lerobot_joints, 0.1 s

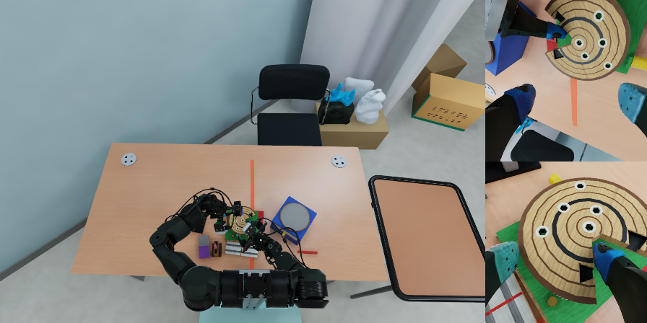R joints 6 14 -43 76 5 9 -7, 283 33 82, 59 63 -51, 76 -64 10, 64. L joints -61 -44 75 84 75 -26 -56, 323 79 182, 10 -46 -88, 6 89 -46, 72. Camera -84 30 1320, 51 1 -86, 1 -100 0
{"right_j1.pos": 5.9, "right_j2.pos": 14.3, "right_j3.pos": -43.2, "right_j4.pos": 75.6, "right_j5.pos": 4.7, "right_j6.pos": 8.6, "right_j7.pos": -7.4, "right_grip.pos": 69, "left_j1.pos": -60.8, "left_j2.pos": -43.5, "left_j3.pos": 75.1, "left_j4.pos": 83.5, "left_j5.pos": 74.8, "left_j6.pos": -26.1, "left_j7.pos": -55.9, "left_grip.pos": 78}

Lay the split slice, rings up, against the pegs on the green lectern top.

{"right_j1.pos": 5.4, "right_j2.pos": 9.3, "right_j3.pos": -41.7, "right_j4.pos": 67.5, "right_j5.pos": 6.7, "right_j6.pos": 6.3, "right_j7.pos": -2.1, "right_grip.pos": 25, "left_j1.pos": -60.1, "left_j2.pos": -43.6, "left_j3.pos": 75.3, "left_j4.pos": 84.1, "left_j5.pos": 74.8, "left_j6.pos": -26.5, "left_j7.pos": -55.2, "left_grip.pos": 77}
